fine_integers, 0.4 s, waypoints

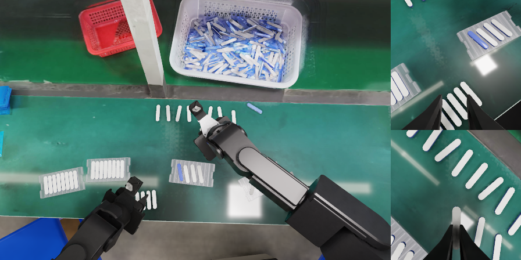R 578 6 54, 35 21 -91, 55 -84 2, 7. L 439 192 66, 48 -41 -77, -65 -76 0, 28. Camera 354 59 896, 28 -3 -96, -10 -99 0
57773,595,5382,-28506,-8606,-6192,736,43862,19239,6630,25896,-9472,9249,2768

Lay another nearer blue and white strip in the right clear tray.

48521,-11752,7375,-29942,-3994,-6495,389,43855,19228,6620,25896,-9472,9246,2836
